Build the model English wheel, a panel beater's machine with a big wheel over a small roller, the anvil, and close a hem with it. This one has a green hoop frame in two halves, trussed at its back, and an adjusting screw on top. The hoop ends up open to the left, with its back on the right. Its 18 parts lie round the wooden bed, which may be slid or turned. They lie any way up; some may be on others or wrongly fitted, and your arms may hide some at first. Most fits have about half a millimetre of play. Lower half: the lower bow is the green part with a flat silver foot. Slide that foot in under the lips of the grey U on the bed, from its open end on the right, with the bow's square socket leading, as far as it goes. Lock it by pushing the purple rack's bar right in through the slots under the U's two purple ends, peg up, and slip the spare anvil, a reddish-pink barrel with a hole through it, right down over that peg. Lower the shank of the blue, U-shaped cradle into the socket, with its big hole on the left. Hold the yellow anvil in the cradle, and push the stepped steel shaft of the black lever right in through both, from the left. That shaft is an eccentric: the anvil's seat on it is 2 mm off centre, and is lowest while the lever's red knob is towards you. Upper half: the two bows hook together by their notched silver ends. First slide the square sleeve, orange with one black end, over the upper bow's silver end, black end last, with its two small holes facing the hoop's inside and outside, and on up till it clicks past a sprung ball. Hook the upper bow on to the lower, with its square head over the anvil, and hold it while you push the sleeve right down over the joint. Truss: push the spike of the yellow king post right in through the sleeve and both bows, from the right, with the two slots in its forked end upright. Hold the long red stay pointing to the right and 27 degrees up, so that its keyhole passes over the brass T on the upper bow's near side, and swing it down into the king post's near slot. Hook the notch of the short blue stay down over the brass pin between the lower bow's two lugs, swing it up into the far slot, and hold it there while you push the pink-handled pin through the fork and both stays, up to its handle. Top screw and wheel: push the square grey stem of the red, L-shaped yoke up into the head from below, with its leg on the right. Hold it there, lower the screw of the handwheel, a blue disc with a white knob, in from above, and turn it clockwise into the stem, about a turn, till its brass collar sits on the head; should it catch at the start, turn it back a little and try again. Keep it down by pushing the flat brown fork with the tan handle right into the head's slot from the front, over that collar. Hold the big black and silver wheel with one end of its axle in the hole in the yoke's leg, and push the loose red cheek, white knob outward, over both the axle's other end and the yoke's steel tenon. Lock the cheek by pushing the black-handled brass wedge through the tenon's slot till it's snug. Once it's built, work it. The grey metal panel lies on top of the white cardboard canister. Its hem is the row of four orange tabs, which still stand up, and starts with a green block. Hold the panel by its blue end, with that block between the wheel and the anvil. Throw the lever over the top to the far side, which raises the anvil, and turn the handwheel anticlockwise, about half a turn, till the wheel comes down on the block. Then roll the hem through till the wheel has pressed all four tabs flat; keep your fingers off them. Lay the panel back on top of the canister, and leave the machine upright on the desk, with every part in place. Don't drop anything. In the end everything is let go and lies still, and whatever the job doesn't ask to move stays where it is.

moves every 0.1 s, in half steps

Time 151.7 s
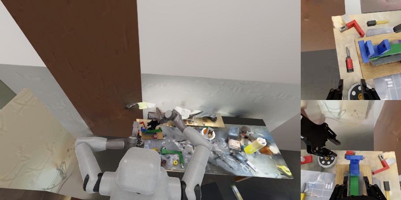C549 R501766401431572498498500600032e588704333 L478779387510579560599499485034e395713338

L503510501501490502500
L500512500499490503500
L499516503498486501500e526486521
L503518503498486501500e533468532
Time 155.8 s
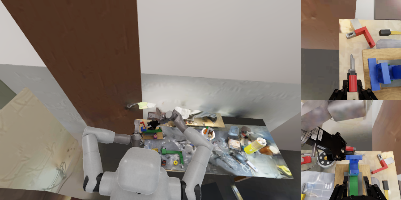C549 R502766400430572502500497600032e591704332 L478787396502579561600500498019e408699349

R519496474508506503500
R517494473509506505500
R512498482506506504500
R511500480505504502500
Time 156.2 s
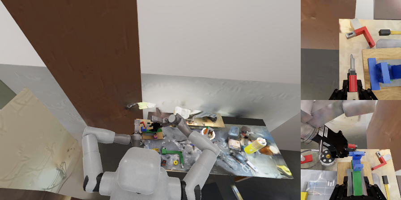C549 R505764397429570509504492600032e599705325 L478787396502579561600500497019e408699349

R514498477506506504500
R517500473506508504500
R516500471506508504500
R516498471507506506500
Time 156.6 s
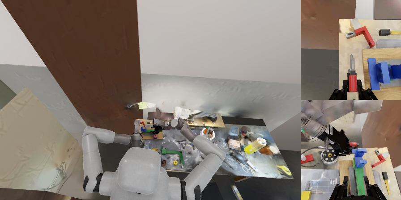C549 R509763392427567517510486599032e606705318 L479787396502579561600500497019e408699349

R516498471509506505500
R510500478505504502500
R510500476503504503500
R514500477507506506500
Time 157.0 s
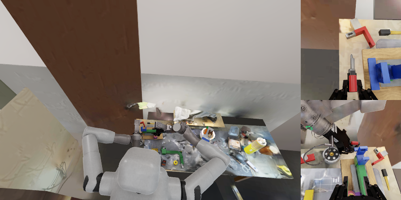C549 R511763388426563523515482597032e611705311 L479787396502579561600500497019e408699349

R516502471507506506500
R516502471506508504500
R514500472506508504500
R514502472507506506500
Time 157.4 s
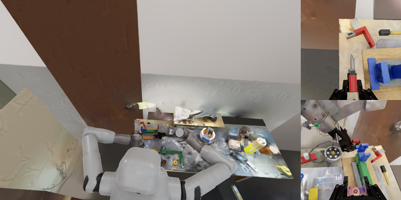C549 R515762384425559531521477595032e615705303 L479787396502579561600500497019e408699349

R513502475506504504500
R514504472503506503500
R512504473506506504500
R513506470506506504500
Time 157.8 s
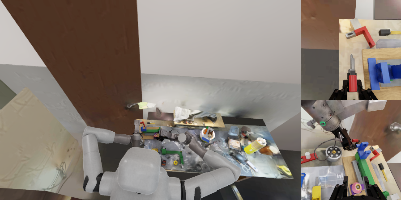C549 R518762380425555537526473593032e618704296 L479787396502579561600500497019e408699349

R515506468504506505500
R515506468505506507500
R515508470505508507500
R513508470504506505500
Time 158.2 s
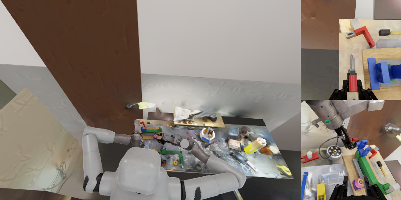C549 R521762375425550544532470590032e621702288 L479787396502579561600500497019e408699349

R512506471503506503505
R514506472502508506505
R513508469502506506500
R515510468504506505500
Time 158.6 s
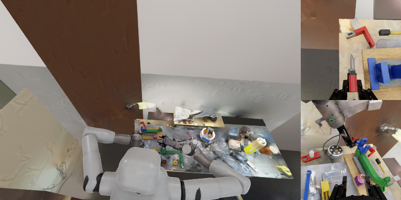C549 R524762370425545549538468587036e622700281 L479787396502579561600500497019e408699349

R513506469504508505500
R515508468502508506500
R512508471502506506500
R513510470502508506500
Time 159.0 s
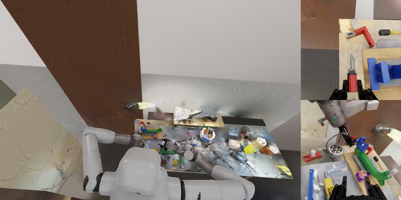C549 R527762365427540555544466583036e623698276 L479787396502579561600500497019e408699349

R513508469503508507500
R513510469501508506500
R513510470501508506500
R511508469502506506500
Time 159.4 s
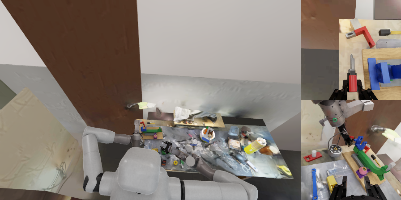C549 R530763360428535561551466579036e623695271 L479787396502579561600500497019e408699349

R513512469502508506500
R513510470502508506500
R513512469501508506500
R512510471501508506500
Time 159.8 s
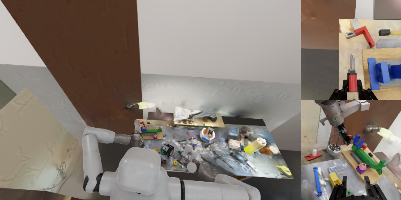C549 R533764355431530566557466575036e623693269 L479787396502579561600500497019e408699349

R511512469499508507500
R511510469501508506500
R511512469501508506500
R511512469499508507500
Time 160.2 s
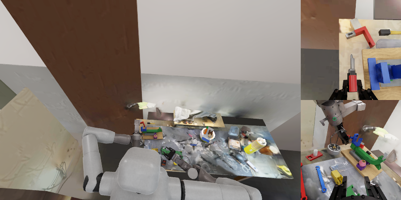C549 R536765350434525571563468571036e623692267 L479787396502579561600500497019e408699349

R512512473500508504500
R514512472500508504500
R514512472499508507500
R514516472499510507500
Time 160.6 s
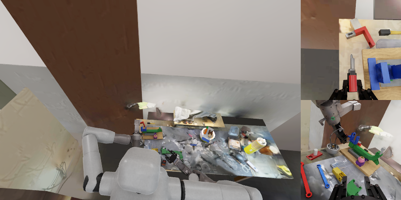C549 R539767346438522575569470566036e623692267 L479787396502579561600500497019e408699349

R512516471498510505500
R511516469498510505500
R512512471499510507500
R507512475498506505500
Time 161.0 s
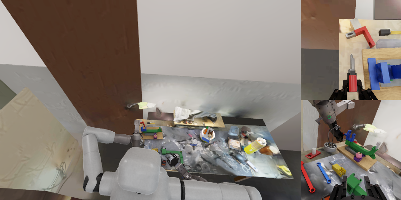C549 R542769341443519580575473560036e623693267 L479787396502579561600500497019e408699349

R508514477498506505505
R511514476499510507505
R512516471498510505500
R510516472498510505500
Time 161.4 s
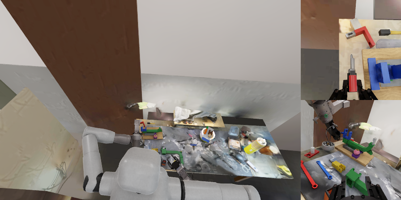C549 R545770337448517584580476555040e623695269 L479787396502579561600500497019e408699349

R510516472497512508500
R508516473496510506500
R508518473496510506500
R511516474496512506500
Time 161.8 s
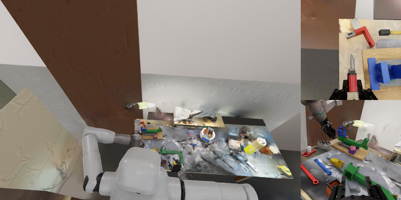C549 R548773332455515588586480547040e623699270 L479787396502579561600500497019e408699349

R510518472496512506500
R511518474497512508500
R508520473497510508500
R503514481497506503500
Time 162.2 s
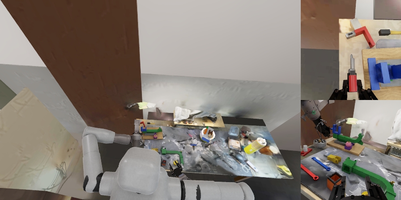C549 R550776328462515591590485540040e622704272 L479787396502579561600500497019e408699349

R505514481495508504500
R511516480496514506500
R510522476494516507500
R507522475494514507500
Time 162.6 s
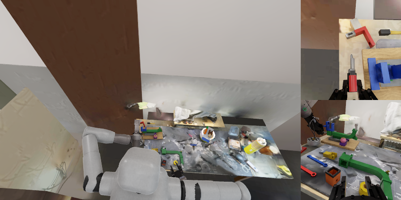C549 R553779325471515594594489531040e621708273 L479787396502579561600500497019e408699349

R503514481495510504500e495516474
R509518481493512505500
R510520483493516505500
R510522483493516505500
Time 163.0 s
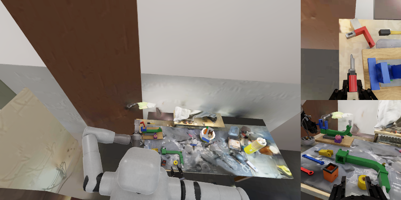C549 R555782323479517596597493522040e620712267 L479787396502579561600500497019e408699349

R509520481493514505500
R508518483494512502500
R509516490494514502500
R508516494495514504500
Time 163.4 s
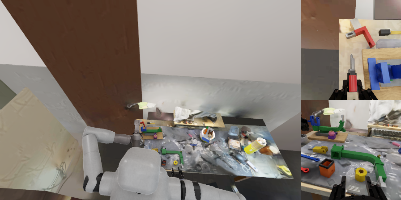C549 R557785321488520597599496513040e618715261 L479787396502579561600500497019e408699349

R505514496495512504500
R506512498494512502500
R504510498496510502500
R504508498497510503500
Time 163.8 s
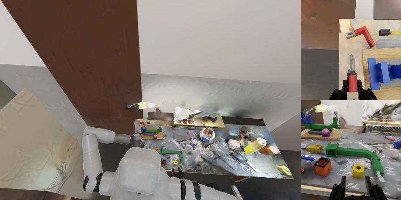C549 R558787321495522597600498506040e617717258 L479787396502579561600500497019e408699349

R504510498496510502500
R503508501498508501500e490506472
R502506504499508503500e489506470
R505508502496508502500
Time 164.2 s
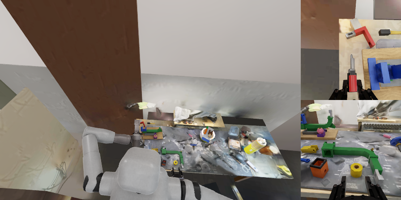C549 R559789322500523597600499500040e615719254 L479787396502579561600500497019e408699349

R502508504496506502500
R501504506498506501500
R499502507498508501500e487506471
R499502509499508503500e484506463
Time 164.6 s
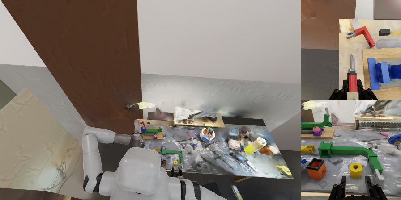C549 R559790324504525597600499496040e613720251 L479787396502579561600500497019e408699349

R503506501497508503500
R502504499
hold
hold
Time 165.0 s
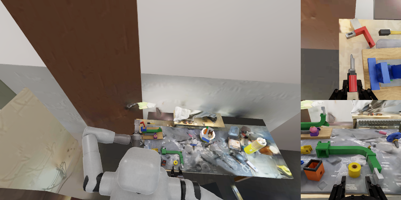C549 R560790324507526596600500493040e612721249 L479787396502579561600500497019e408699349

hold
R499502507
R499504518
R501504523
R502504525e490504481
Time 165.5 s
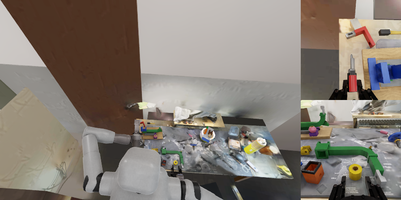C549 R559791328506526596600500494040e612722249 L479787396502579561600500497019e408699349

R501506523e488504477
R506508519
R504508520
R503504523
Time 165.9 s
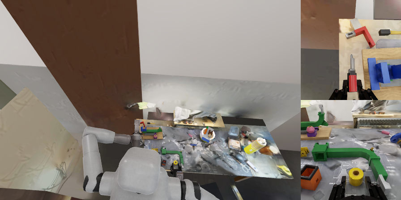C549 R560793332506526596600500493040e610723246 L479787396502579561600500497019e408699349

R503502516500500500492e492504486
R501500508500500500492e492500482
R504502498499502498480
R499500498500500500484
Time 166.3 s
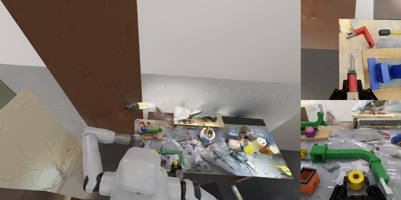C549 R560793333507526596600500493032e609723245 L479787396502579561600500497019e408699349

R499500498500500500487
R499500498500500500487
R500500500500500500487
R500496500
R500492500
R500476500
R502462499
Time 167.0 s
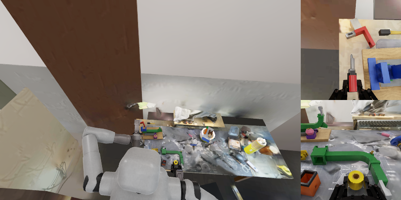C549 R560790333507526596600500493032e610721245 L479787396502579561600500497019e408699349

R499454498e513470495
R497454499e509470492
R499456498
R499456498
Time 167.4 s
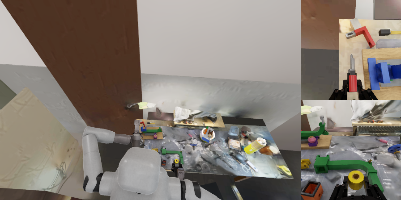C549 R560781333507526596600500493032e613716245 L479787396502579561600500497019e408699349

R497456499
R497456499
R498472501e505480496
R498490501e497492488
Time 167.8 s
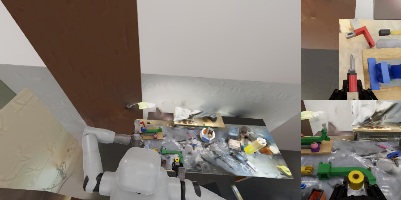C549 R560774333506526596600500493032e615711247 L479787396502579561600500497019e408699349

hold
hold
hold
hold
L499464487
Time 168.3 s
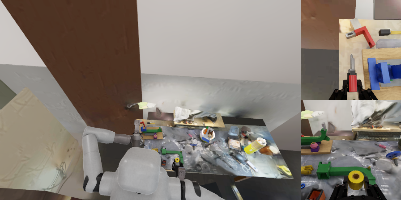C549 R560774333507526596600500493032e615711246 L478786395501579561600500498019e408698349

L499428477
L503404477
L503404477
L502440488e492458497
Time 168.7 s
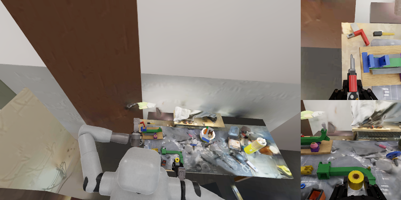C549 R560774333507526596600500493032e615711246 L478771390502580560600500498019e405692348

L503476501e500476500
L497496503
hold
hold
L497500508499500498490e492502497
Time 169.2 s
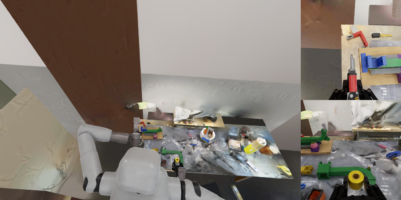C549 R560774333507526596600500493032e615711246 L479769390502579561600500497019e404690347

L493510525497502493490e476508489
L480524545494502485490e455518476
L461536556490502482490e439526465
L442544557488500481490e431528455
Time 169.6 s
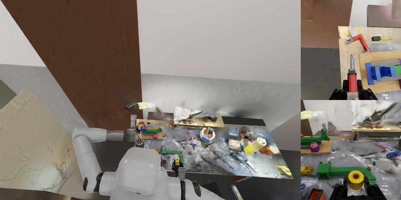C549 R560774333507526596600500493032e615711246 L475775398514582556599488493019e396693343

L428546550487498479490e432526448
L422544537488498481490e439522448
L428536524489496485490e453516455
L452522514492496491490e470510471
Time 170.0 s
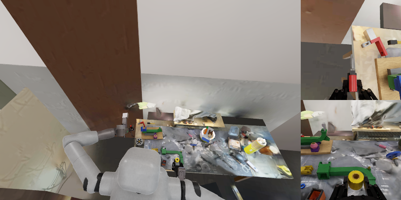C549 R560774333507526596600500493032e615711246 L463783404524584549597475495019e385697334

L477508508e488504488
L493500505
hold
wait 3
R499498503502500499490e500502500
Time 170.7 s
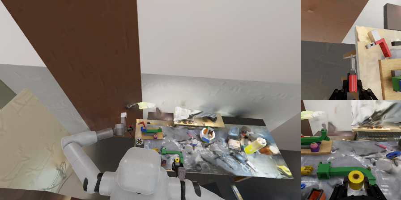C549 R560774333506526596600500493032e615711246 L461783405525584548597474495019e384697333

R496490510506498498490e498506501
R492480523514494496490e497510503
R487470536521490493490e497516508
R480460545527488491490e496524510
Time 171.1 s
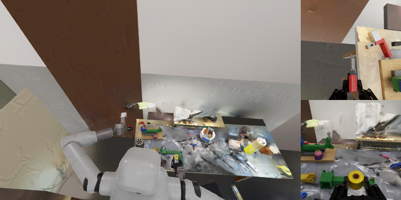C549 R557769339502515599600497499032e615714247 L461783405525584548597474495019e384697333

R474448552533486490490e495530513
R468438557538484488490e493534518
R462430560541482485490e492536523
R455422558545480483490e493538529
